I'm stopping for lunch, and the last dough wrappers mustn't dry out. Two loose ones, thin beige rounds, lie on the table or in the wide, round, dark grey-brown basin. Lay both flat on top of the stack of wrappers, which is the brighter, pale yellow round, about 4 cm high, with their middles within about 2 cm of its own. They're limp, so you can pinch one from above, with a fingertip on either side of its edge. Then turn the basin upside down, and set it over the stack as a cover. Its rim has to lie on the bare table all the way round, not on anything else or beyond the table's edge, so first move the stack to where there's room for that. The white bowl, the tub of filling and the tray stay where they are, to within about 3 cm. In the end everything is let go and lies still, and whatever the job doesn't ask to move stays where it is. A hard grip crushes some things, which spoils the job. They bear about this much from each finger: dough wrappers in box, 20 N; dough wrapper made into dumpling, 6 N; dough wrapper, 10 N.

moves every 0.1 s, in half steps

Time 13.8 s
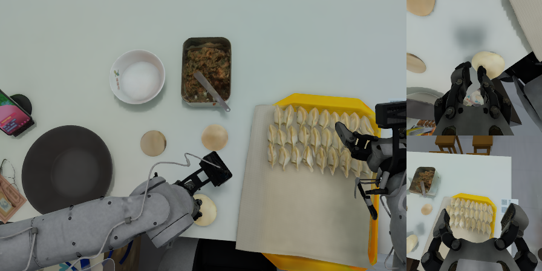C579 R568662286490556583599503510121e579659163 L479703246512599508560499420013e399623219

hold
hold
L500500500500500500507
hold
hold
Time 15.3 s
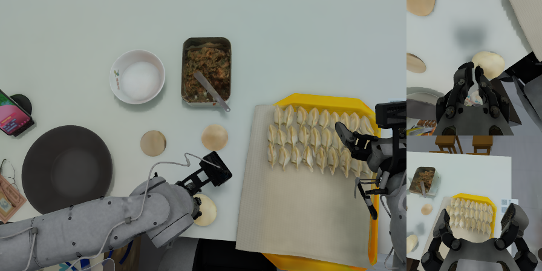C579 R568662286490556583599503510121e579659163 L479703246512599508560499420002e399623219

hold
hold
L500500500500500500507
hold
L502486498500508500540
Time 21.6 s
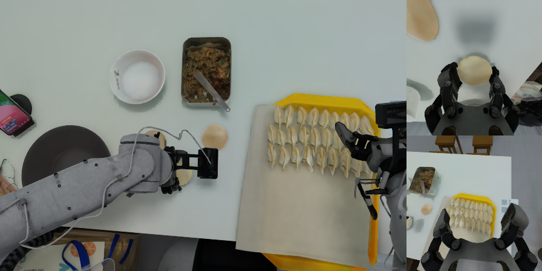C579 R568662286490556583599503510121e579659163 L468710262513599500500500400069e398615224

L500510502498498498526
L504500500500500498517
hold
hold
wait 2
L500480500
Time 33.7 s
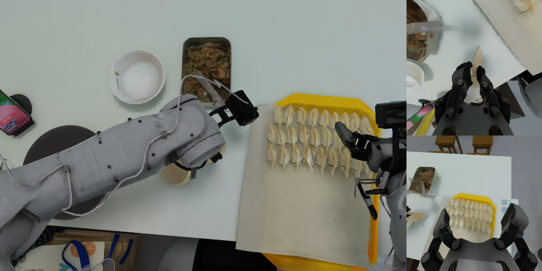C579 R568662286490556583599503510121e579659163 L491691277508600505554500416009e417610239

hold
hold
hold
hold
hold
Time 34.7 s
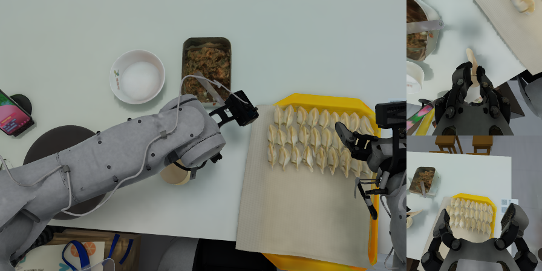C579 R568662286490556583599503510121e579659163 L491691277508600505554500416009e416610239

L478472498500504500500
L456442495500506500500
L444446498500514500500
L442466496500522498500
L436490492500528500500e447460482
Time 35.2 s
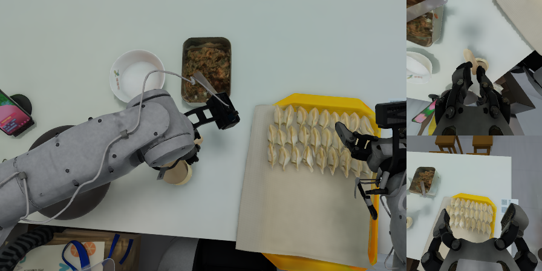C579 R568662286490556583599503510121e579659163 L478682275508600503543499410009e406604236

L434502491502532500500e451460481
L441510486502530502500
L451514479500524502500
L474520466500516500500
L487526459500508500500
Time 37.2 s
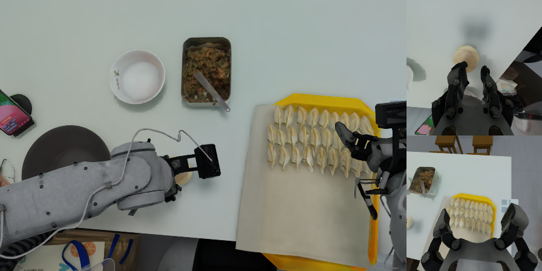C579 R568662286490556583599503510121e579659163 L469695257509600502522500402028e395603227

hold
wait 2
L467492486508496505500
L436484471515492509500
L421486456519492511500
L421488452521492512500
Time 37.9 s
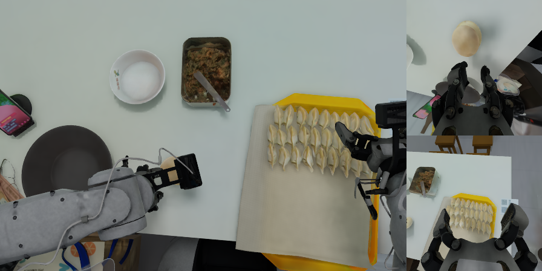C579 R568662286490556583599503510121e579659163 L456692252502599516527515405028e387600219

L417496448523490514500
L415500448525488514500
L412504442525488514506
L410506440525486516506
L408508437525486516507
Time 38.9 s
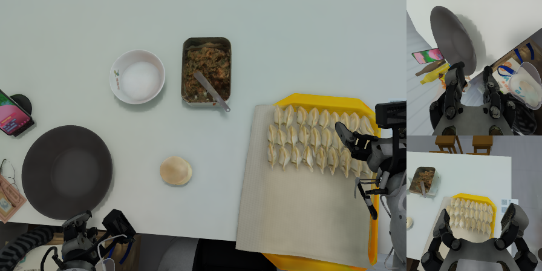C579 R568662286490556583599503510121e579659163 L416692232472578556535562430039e373593191

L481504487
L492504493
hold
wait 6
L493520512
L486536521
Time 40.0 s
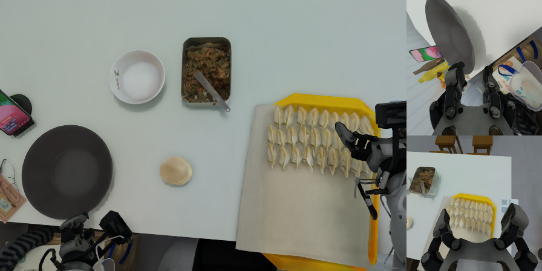C579 R568662286490556583599503510121e579659163 L414694232471578556535563431039e373593191

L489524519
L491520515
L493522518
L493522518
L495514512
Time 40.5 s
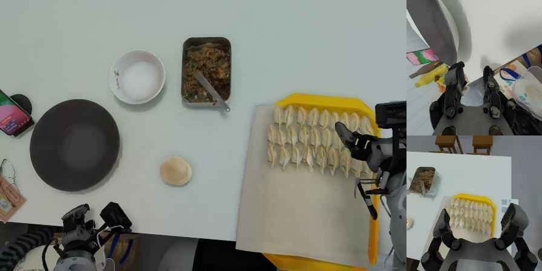C579 R568662286490556583599503510121e579659163 L411701236471578556535563431039e374596195

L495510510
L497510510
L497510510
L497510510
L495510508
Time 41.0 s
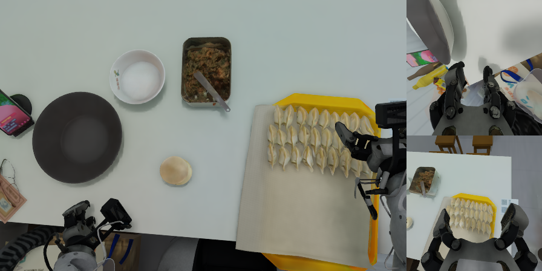C579 R568662286490556583599503510121e579659163 L410703238471578556535563431039e374597196

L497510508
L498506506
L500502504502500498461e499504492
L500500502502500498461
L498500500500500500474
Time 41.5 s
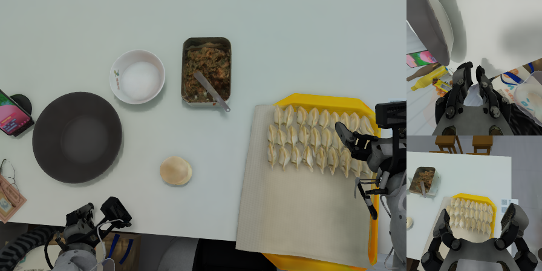C579 R568662286490556583599503510121e579659163 L410705239471577556536563431007e374598195

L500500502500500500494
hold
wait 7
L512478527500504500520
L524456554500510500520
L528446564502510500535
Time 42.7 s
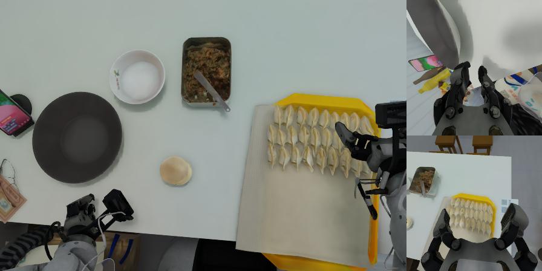C579 R568662286490556583599503510121e579659163 L412700245474578557532563429022e374596195

L522454556502508500523
L517466541502506500513
L512476529
L507488513
L504494506
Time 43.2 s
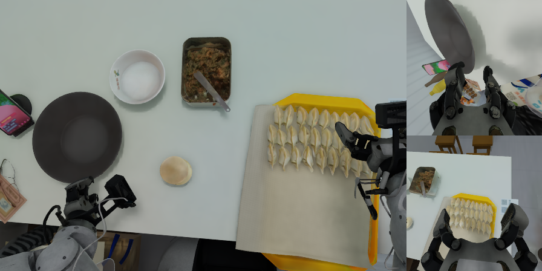C579 R568662286490556583599503510121e579659163 L415694253475577558530563429040e374594196

L504498500
L502498500
L502498500
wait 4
L495516514500502500500
L492530526
L491524519
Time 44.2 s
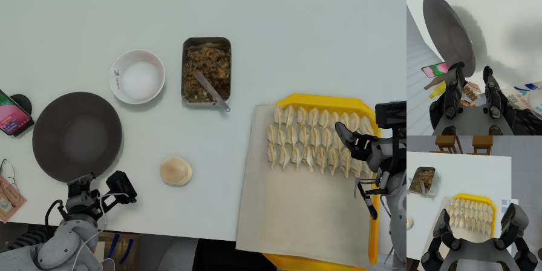C579 R568662286490556583599503510121e579659163 L415697256476577559529563428040e375596198

L493520516
L493522514
L493520516500502500500
L495514510
L495512508
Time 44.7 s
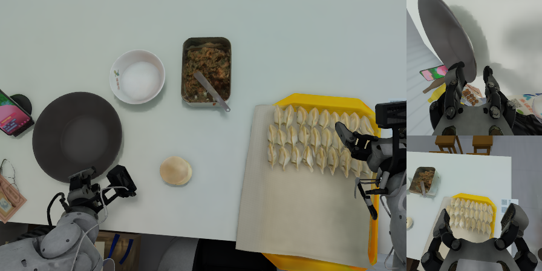C579 R568662286490556583599503510121e579659163 L413700259476577559528564428040e376597200

L498514506
L495514508
L496512506
L495512508
L498512506
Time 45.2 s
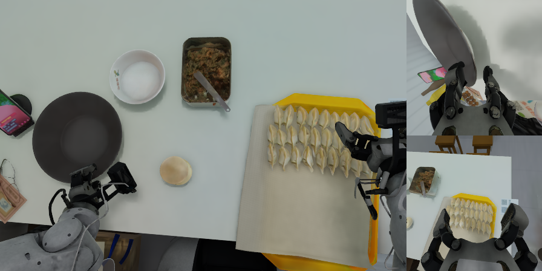C579 R568662286490556583599503510121e579659163 L413703261476577559528563428040e376599201

L498508502500500500461
L500504500500500500461
L500502500500500500474
L500502500500500500493
L498502500500500500495
L498502500500500500495
L498502500500500500495
L500500498
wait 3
L512468479496496494495
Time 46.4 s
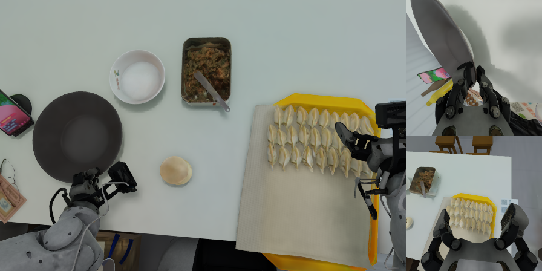C579 R568662286490556583599503510121e579659163 L413703260477578558529563428007e376598200

L523436459495494488495
L540408471494488470494
L551398482489482455494
L552402502489480451494
L550416507489480451494
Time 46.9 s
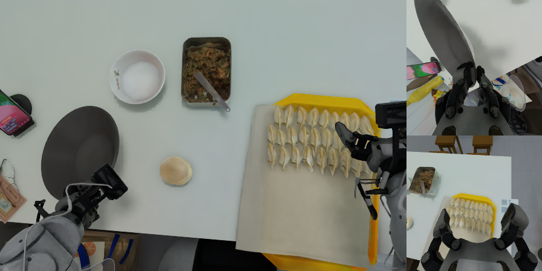C579 R568662286490556583599503510121e579659163 L424684251498590544557537427007e371585185

L545426513491480453494
L543430515491480455494
L541432519489480455494
L541432521489480453494
L536436525489478453494
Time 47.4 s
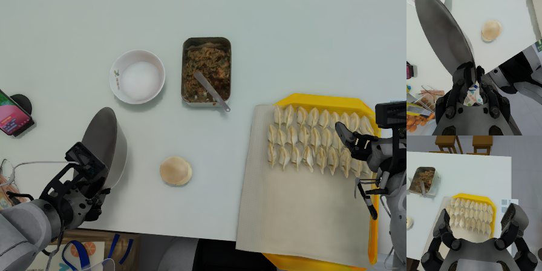C579 R568662286490556583599503510121e579659163 L437668252531589534579496438007e371579176

L537438523489478455494
L537442523489480455494
L537444523487480453494
L535446522487478453494
L535448522487478455494e500490502
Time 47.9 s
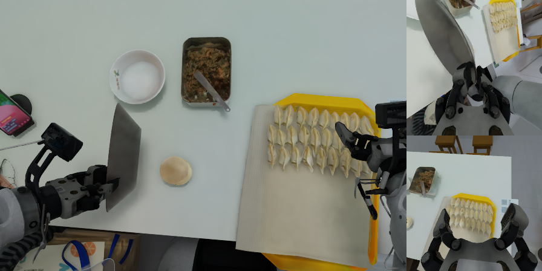C579 R568662286490556583599503510121e579659163 L448654256561573531578453458007e371579173

L535452520487480455494e500492506
L535458516485480455494
L539460517483480453494
L539462517485480453495
L539480517485480453495
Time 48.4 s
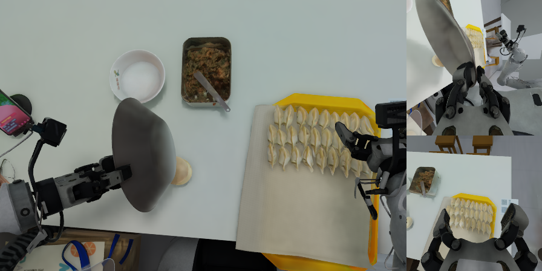C579 R568662286490556583599503510121e579659163 L458643260581545537554418481007e371580177

L539500515483480453494
L539546513481480453495
L539580513483480453494
L535590508483484459494
L530580506484488465494
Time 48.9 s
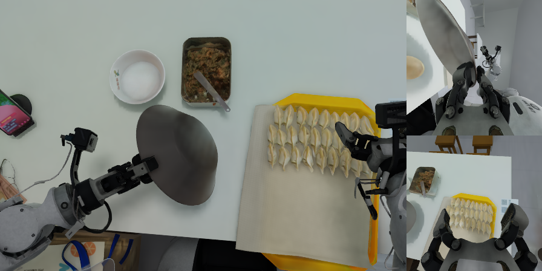C579 R568662286490556583599503510121e579659163 L468655264587515548517402500007e373590192

L522556508490490475495
L516540505493494483494
L508518505497496492495
L502506500e500512494
Le499506490
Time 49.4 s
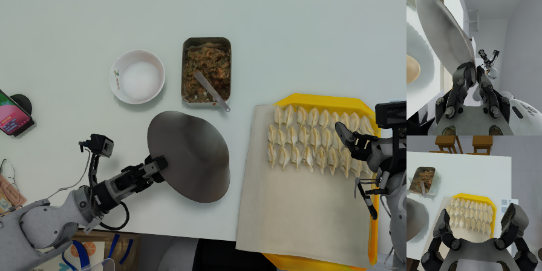C579 R568662286490556583599503510121e579659163 L470663265585509551508400505007e376598199

L502494500
L504494500
L502494502
L502496502
L502496502
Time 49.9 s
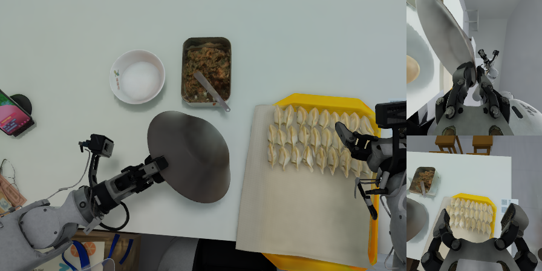C579 R568662286490556583599503510121e579659163 L470663265586509551507400505007e375598198

hold
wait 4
L500508500
L502516498500502500495
L500518500
L498516500
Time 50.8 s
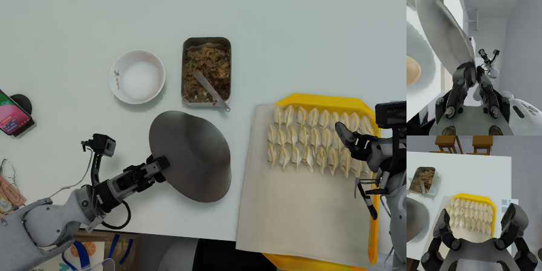C579 R568662286490556583599503510121e579659163 L471664265586508550507400504007e376599199

L488508493500500502517
L479502486498500504517
L465514480495500508531
L460528475493500510521
L458540475493500512529
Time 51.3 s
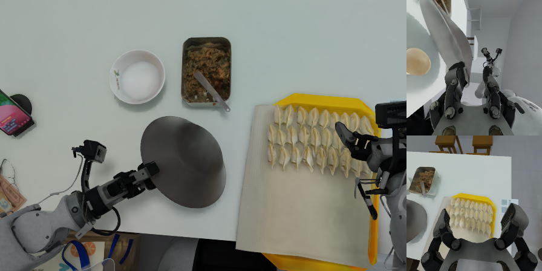C579 R568662286490556583599503510121e579659163 L464667262586513550512401506042e375597196

L457548477493500514520
L459556477491500513529
L461564479491500515520
L469572482489500517526e501518492
L477576486489498515517e504524496
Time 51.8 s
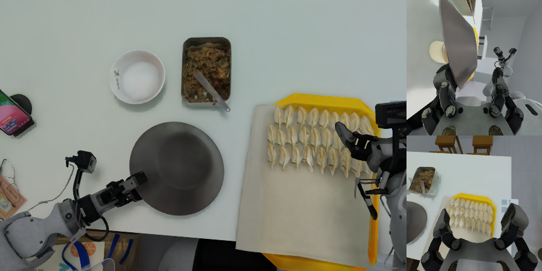C579 R568662286490556583599503510121e579659163 L456682257583527548524404513084e374598195

L487550491493498510510
L490550493493500512512
L492560497491500515510
L494562496489500517506
L496554496489500517500
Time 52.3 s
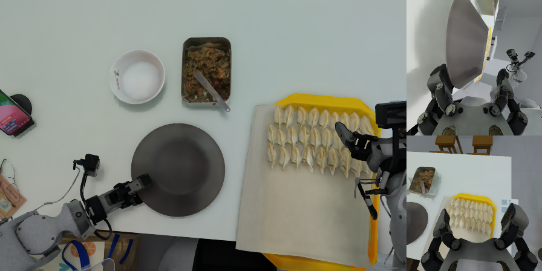C579 R568662286490556583599503510121e579659163 L454696256579541546535409520100e376602196

L492538495491500517500
L490524497491500517500
L484514495491500515500
L479508490493500514500
L471506484495500510500
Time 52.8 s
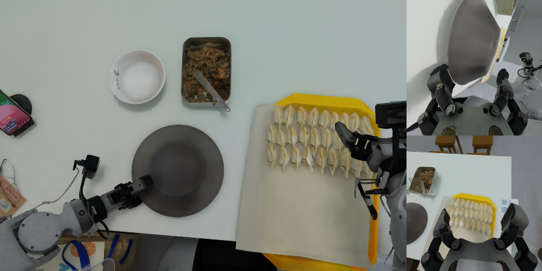C579 R568662286490556583599503510121e579659163 L451701254573554542547416527100e375600196

L467502482496500506500
L459492477
L458482475
L469486482
L469462480
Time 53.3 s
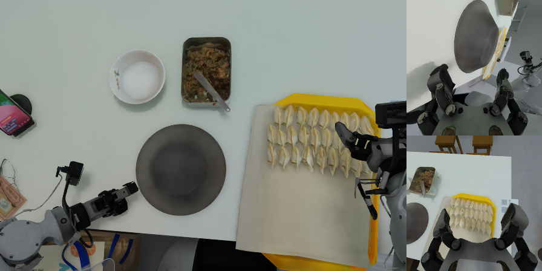C579 R568662286490556583599503510121e579659163 L443697249572556541548417528100e373594191

L462434473
L471454488
L490486499
hold
hold
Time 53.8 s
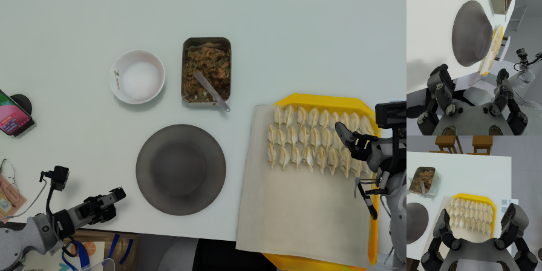C579 R568662286490556583599503510121e579659163 L439689247572556541548417528100e371587185

hold
hold
hold
hold
hold
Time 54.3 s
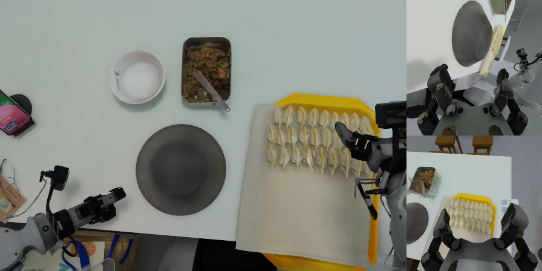C579 R568662286490556583599503510121e579659163 L439689247572556541548417528100e371587185

hold
hold
hold
hold
hold
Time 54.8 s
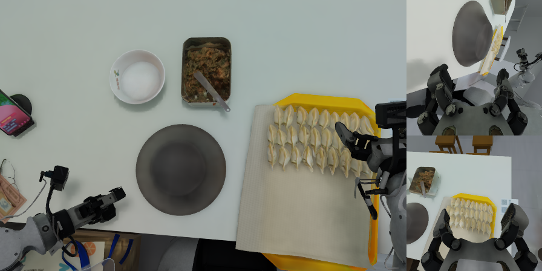C579 R568662286490556583599503510121e579659163 L439689247572556541548417528100e371587185

done
